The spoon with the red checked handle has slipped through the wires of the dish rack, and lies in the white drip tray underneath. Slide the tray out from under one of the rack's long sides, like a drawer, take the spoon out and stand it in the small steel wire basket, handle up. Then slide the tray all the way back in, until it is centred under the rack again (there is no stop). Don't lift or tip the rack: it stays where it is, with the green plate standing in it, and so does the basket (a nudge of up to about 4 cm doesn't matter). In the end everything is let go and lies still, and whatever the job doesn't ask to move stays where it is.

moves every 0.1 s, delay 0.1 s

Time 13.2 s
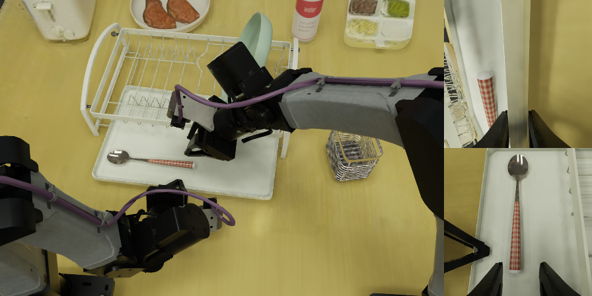C561 R480660346431572502509506599028 L473674331510555583491583445014

R500510496 L502497502
R500507497 L503497501
R500504498 L503498501
R500502499 L502499501
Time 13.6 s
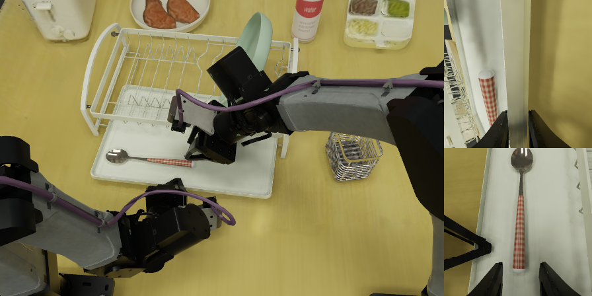C561 R479662345431572500508508599028 L473673332509554584492584447014

L501500500
hold
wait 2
R493511503500504501500
R486523505501508502500
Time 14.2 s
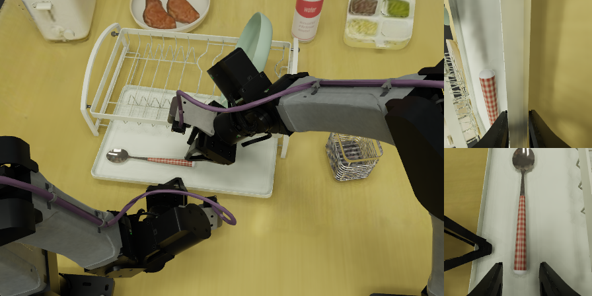C561 R479663345430572500507508599028 L473673332509554584492584447014

R482529504501507501500
R482528504500505500500
R485517506501504500500
R487509508501503500500
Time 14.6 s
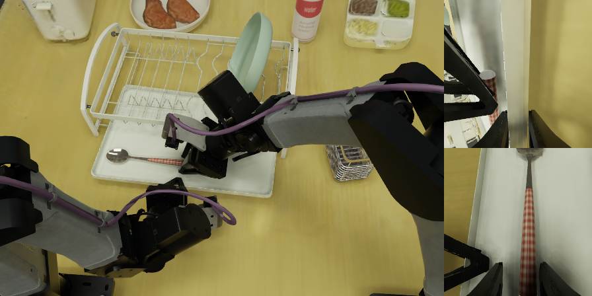C561 R475673343430572499509509599028 L473673332509554584492584447014

R490502508502503500500
R494502507501503499500
R498502506500504498472
R499503506500504498472
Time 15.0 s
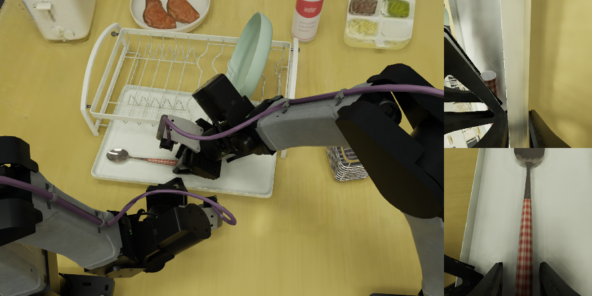C561 R472674344429570500508508599020 L473673332509554584492584447014

R500502505499504498488
R500502505499503498488
R500502504500503498488
R501494503
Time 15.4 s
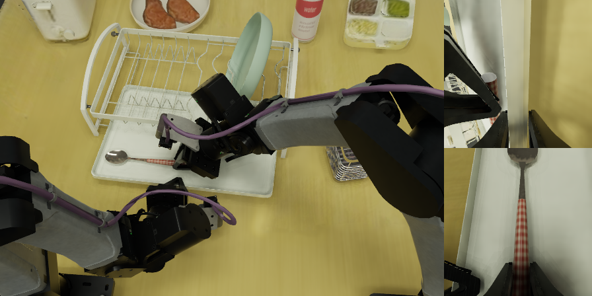C561 R472674344429571501510508599013 L473673332509554584492584447014

R502485501
R502466498
R501448494
R501431491
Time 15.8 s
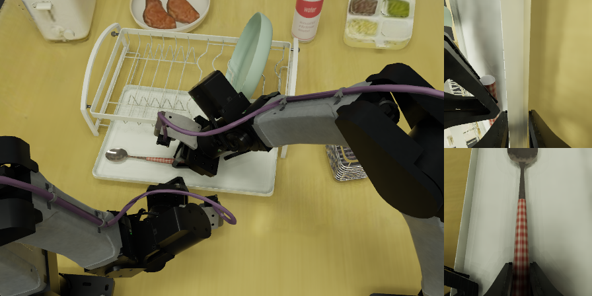C561 R472672344432573501512509599013 L473673332510553584493585447014

R498418491502500503490 L499502499
R498434494502500504490 L499502499
R500457496501500503490 L499502500
R503480496 L499502499
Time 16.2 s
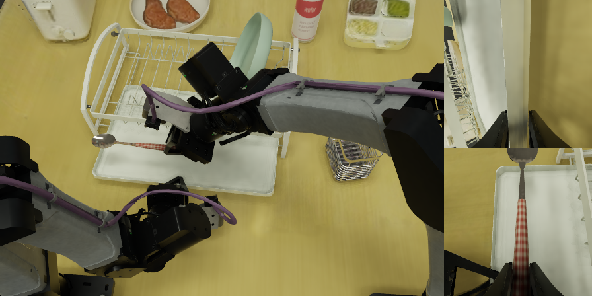C561 R471655343431572502512508599013 L473673332510553584493585447014

R504487497 L499501499
R501485499 L499501499
R499483500502499503490 L499501500
R499483501502499504490
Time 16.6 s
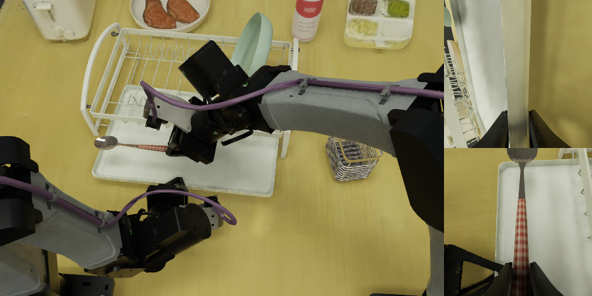C561 R472655342433574501512510599013 L473673332510553584492585447014

R498483501503499504490
R498485501502499504490
R498491501502499503490
R498497501
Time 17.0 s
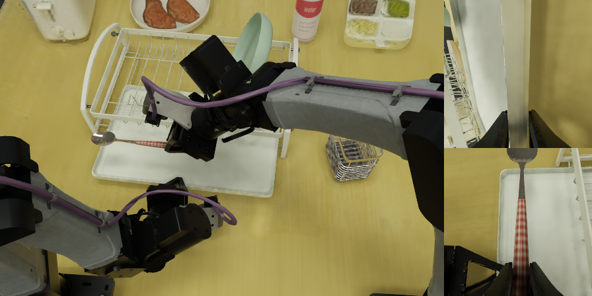C561 R472651342431573502512508599012 L473673332510553584492584447014

hold
hold
hold
hold
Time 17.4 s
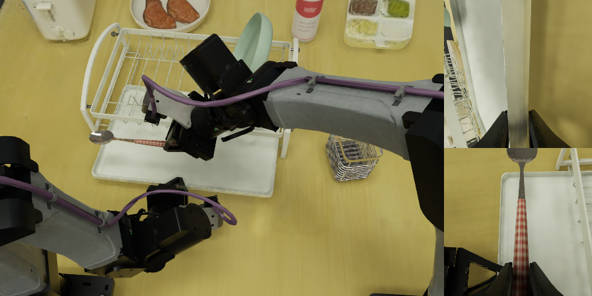C561 R471651342430572502512508599012 L473673332510553584492584447014

hold
R500502500
R501502500
R501503499
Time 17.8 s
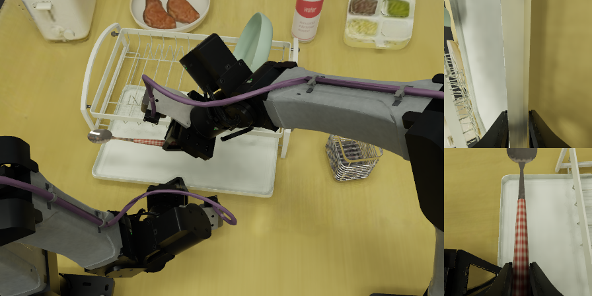C561 R471650342430571502511508599012 L473673332510554584492584447014

R515497500501498495490 L501500500499501499500
R529491501503496491490
R541485501504495488490 L502500500
R535483503504496490490 L502500500499502498500
R537482503505496489490 L502499501
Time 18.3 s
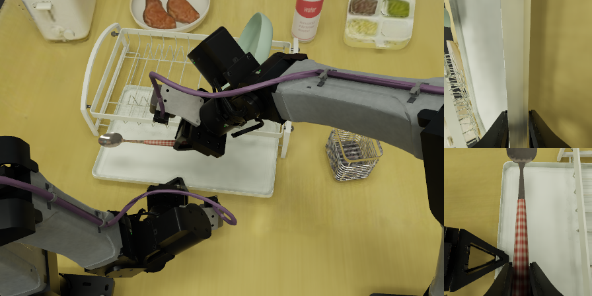C561 R477648342434575501508505600012 L473673332510554584492584447014

R541486500505495486490 L502499502
R549487500504495483490 L501499503
R542490500503496486490 L500500502
R543489500504496486490 L498499504
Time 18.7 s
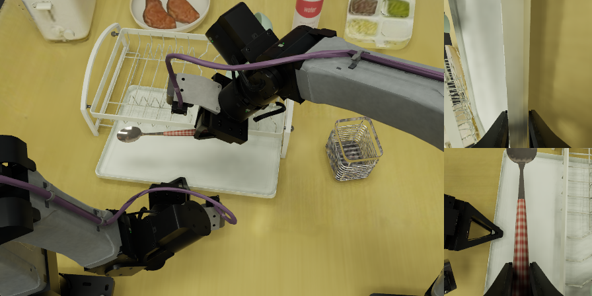C561 R487642344440580502503499600012 L475673332513555583492583445014

R546490498504495485490 L498499505
R551487499504495483490 L498499506
R542488499503496486490 L498499505
R543488498504496485490 L498499505
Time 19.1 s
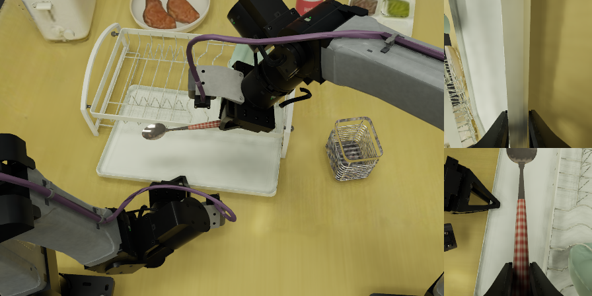C561 R498637345449586504498494600012 L475673333513555582493583445014

R546489496503495483490 L498499506
R553487497504494482490 L498500507
R544489497503496485490 L498500506
R546490495503495484490 L499500506
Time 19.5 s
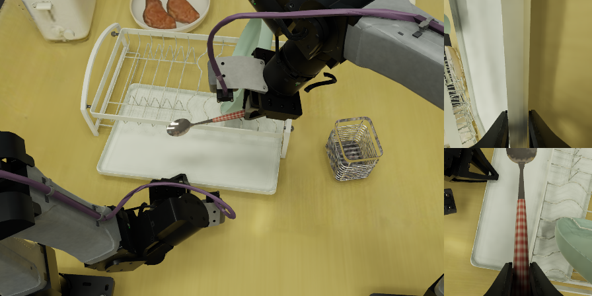C561 R508632347458590507492489599012 L475673334513555582493583445014

R548490494503494482490 L499500506
R551489496503494481490 L499500507
R555486497504494480490 L499500508
R557486495504493480490 L499500509
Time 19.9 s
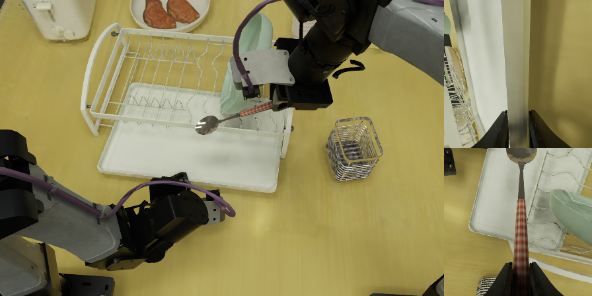C561 R519628348468594510485484598012 L475673335514555582493583445014

R550489493502494482490 L499500509
R551490493502494482490 L499500509
R552490494502494482490 L499500510
R542493493501495485490 L499500508
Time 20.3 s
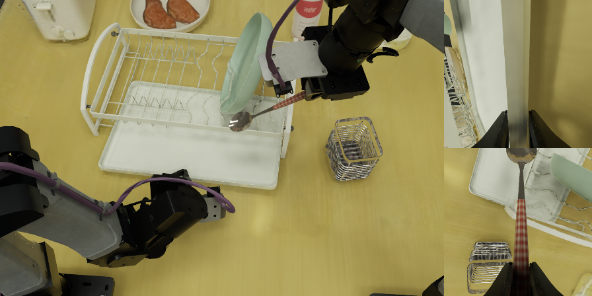C561 R531623349479597515477481595012 L475673336514555582493583445014

R542492493501495485490 L499500509502499501514
R543491493501495484490 L499500509
R547491495502495483490 L499500510
R548491495502495483490 L500501510502499501495
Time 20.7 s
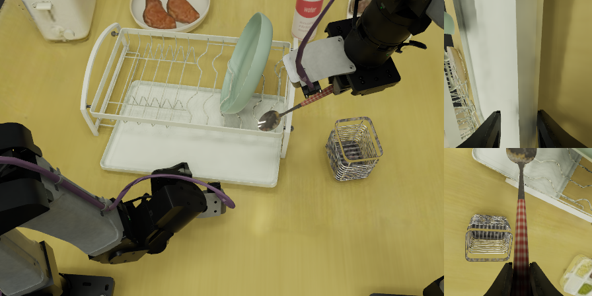C561 R541621350489598518470479593012 L475672338514555583493584446028

R545492493502494483490 L500501510502499500495
R542493493501494483490 L500501510503499500495
R540495493500495484490 L501501510
R538497492500496484490 L501501510
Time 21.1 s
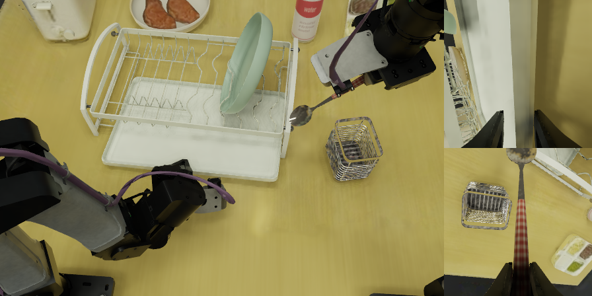C561 R551617351498597524463477590012 L475672341514553583494585447022

R536498492499496485490 L501501510503499500500
R534499491499496486490 L501500510
R533501491498497486490 L501501509
R531503491498498487490 L501501509
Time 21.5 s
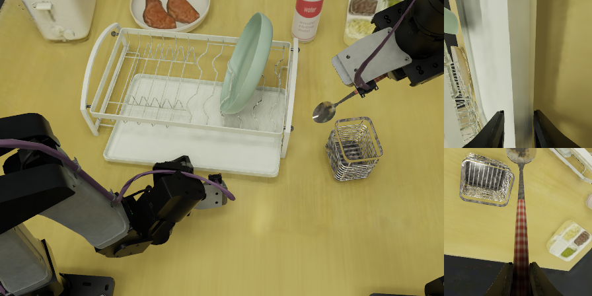C561 R559614352505596529457476587012 L476673343513552584494585448022

R528503493498498488490 L501502509
R527503493498498488490 L500504508
R526503494498498488490 L500504508
R524504494498498489490 L500503508
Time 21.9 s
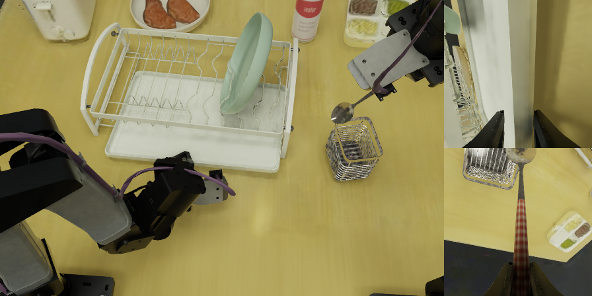C561 R564613352510595531453477585012 L476673345513551585494586449022

R520505493498499490490 L500502507
R519506493498500491490 L500502506
R519506493498500491490 L499503506
R518506494498500492490 L499503505
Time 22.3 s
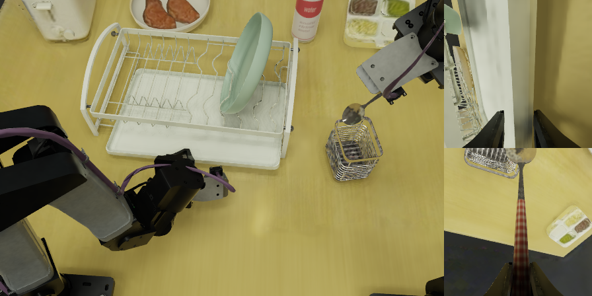C561 R567613352514593533450478584012 L476673347513551585494586449022

R518506494498500491490 L499503504
R518506494498500491490 L498503504500498501500
R517506494497500492490 L498503503
R515505494497501493490 L498503503
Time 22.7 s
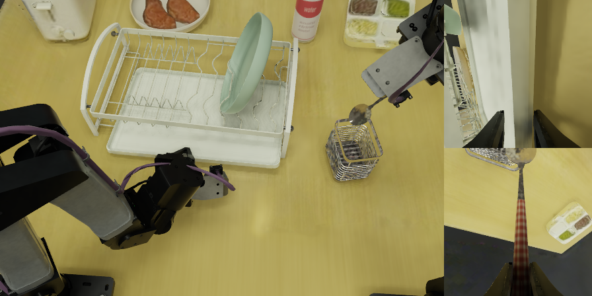C561 R570614352516592535447479582012 L476672347514551585494586449022

R512505493497502494490 L497504502
R511505492496502494490 L496504501
R511505492496502494490 L497503501
R511505492496502494490 L497501501
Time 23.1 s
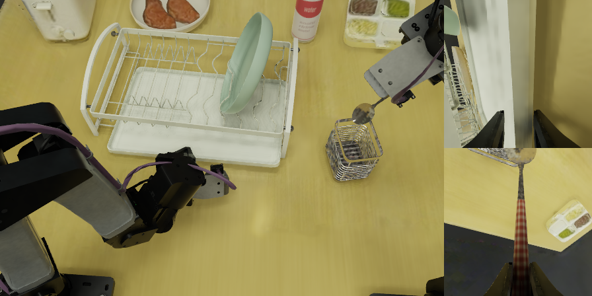C561 R571614353517592535447479582012 L476673348513551585494586449022

R509505492496502495490 L498500501
R507504493496501497490 L498500501
R504502495497501498490 L498500501
R502501497 L498500501
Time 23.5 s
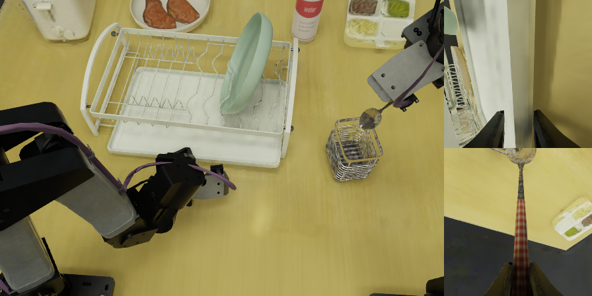C561 R573615351522592533447483583012 L476674348513552585494586449022

hold
hold
hold
R499500502
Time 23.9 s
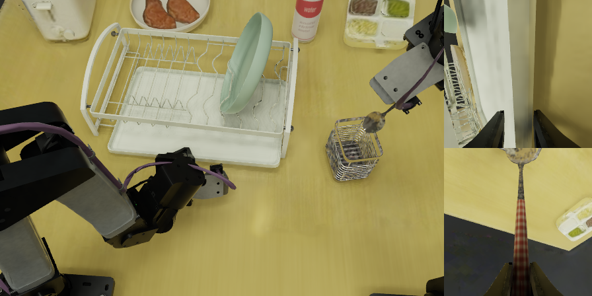C561 R573615350523592531447485584013 L476674348512552585494586449022

R499500502
R499500502
hold
R499500502
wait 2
R494512507504501501490
R490523512508502502490
R488536510507502502490
R487537506507502502490
R486534504507502502490
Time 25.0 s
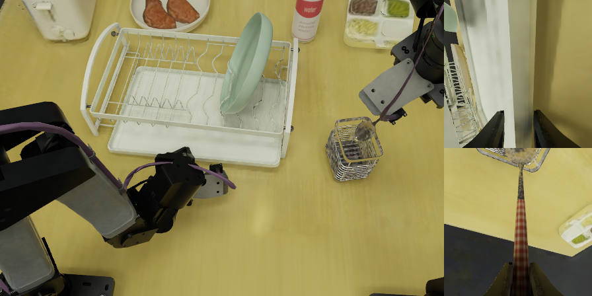C561 R572625351523592531448485584013 L476674348512551585494586449022

R487534501506502502490
R490521502506502501490
R492514501505501501490
R492509501505501501490
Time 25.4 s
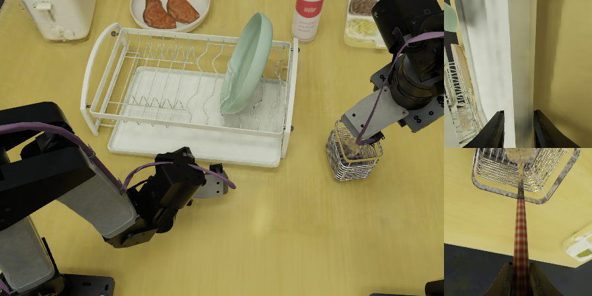C561 R569637350522592531448484584013 L476674348512551585494586449022

R492513496502500500490
R492515492499499499490
R495510494
R498505496
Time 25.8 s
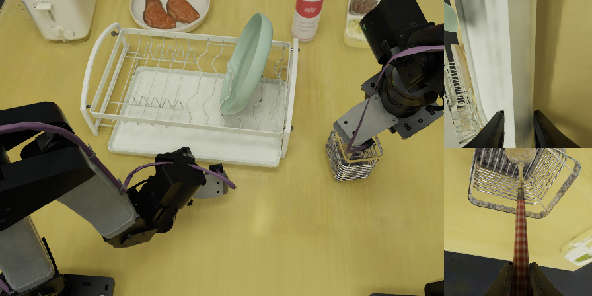C561 R566640349522592531447484583013 L476674348512551585494586449022

R499503498501501500536
R500503497501501500536
R500503497501501499526
R500503496
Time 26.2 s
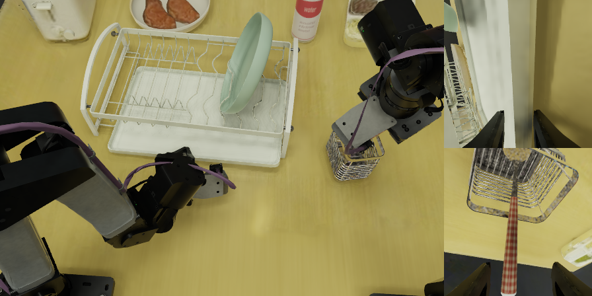C561 R566641349522592532447484583047 L476674348512551585494586449022

R500501497
hold
hold
hold
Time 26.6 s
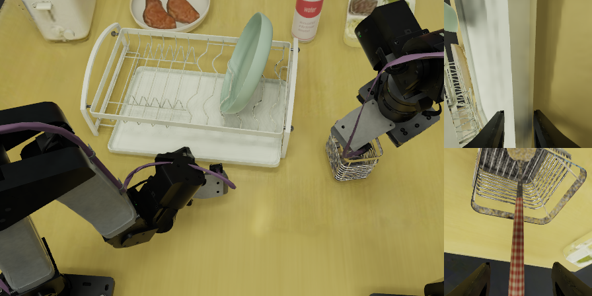C561 R566642349523592531448484584047 L476674348512551585494586449022

R497486495
R494473491
R492456487
R492445486
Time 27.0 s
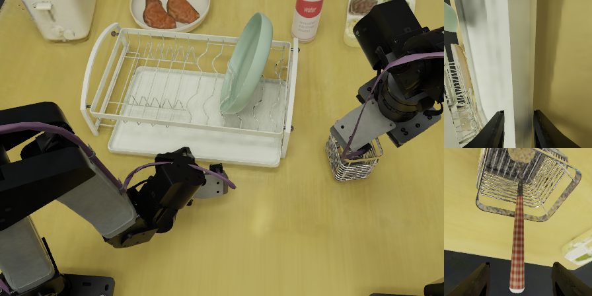C561 R565640347523592532447485583047 L476674348512551585494586449022

R494440482
R496441477496501499500
R500462480495501498500
R504485484493502497500
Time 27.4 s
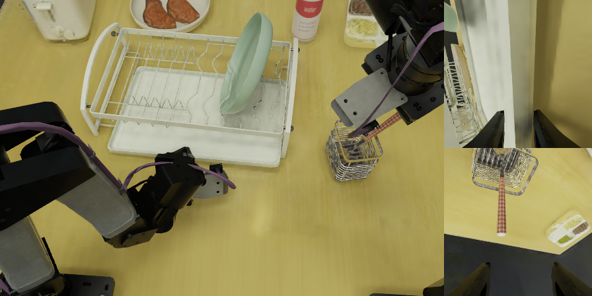C561 R560619346520590538447478582047 L476674348512551585494586449022

R506505488492502496500
R504506493494501497500
R502504498496500498500
R501503499496500498500
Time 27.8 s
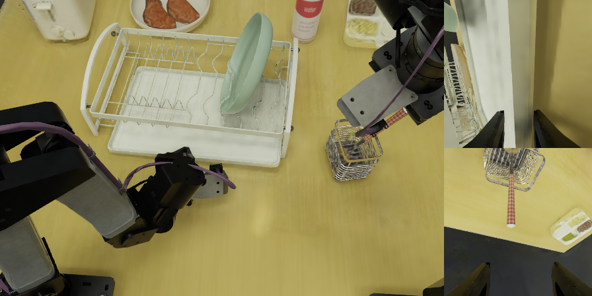C561 R561615342522591535448481583047 L476674348512551585494586449022

R500503500497500499500
hold
R500497501
R500497501
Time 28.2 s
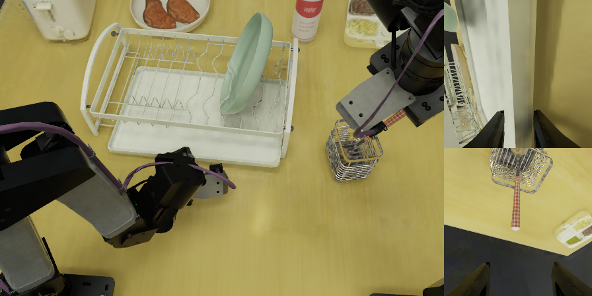C561 R562616342523592531447485584047 L476674348512551585494586449022

R500498501
hold
hold
L500500500500500500495
L500500500500500500495
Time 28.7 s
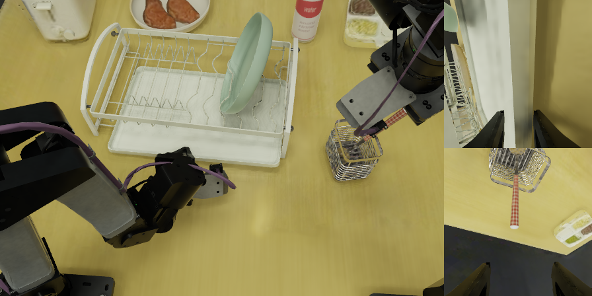C561 R561615342523592532447484584047 L476674348512551585494586449021

L500500499500500500490
L500500499500500500491
L500500500500500500493
L500500499500500500495
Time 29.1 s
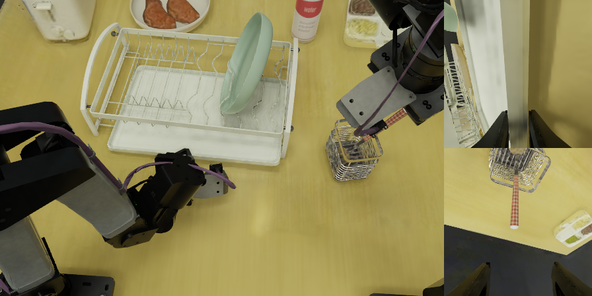C561 R561615342523592532447484584047 L476674348512551585495586449014

L500500499500500500495
L500499499500501500505
L500499499501501501500
L500498500501500502500
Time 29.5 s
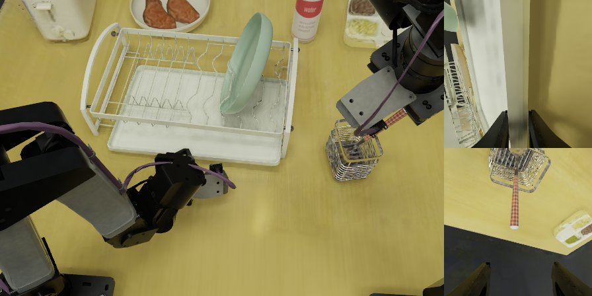C561 R561615342523592532447484584047 L476674348512551585495586449014

L500497500
L499497500501500504500
L499496500501500505500
L499496500501500505500
L498495501501500505500
L498496501501500505500
L498496501501500505500
